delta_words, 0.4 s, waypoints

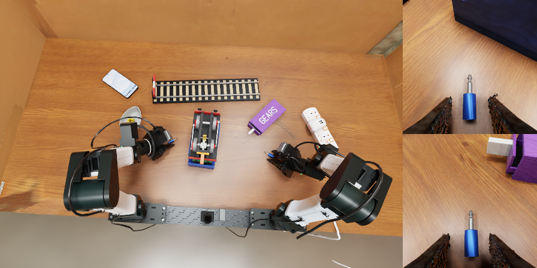R 293 887 194, -67 61 43, 55 1 84, 34. L -124 885 255, 69 62 37, 47 1 -88, 33. Camera 901, 1 95 31, 100 -1 0

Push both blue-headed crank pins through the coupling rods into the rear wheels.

R right 0 tipaway 0 close 34 L right 0 close 33
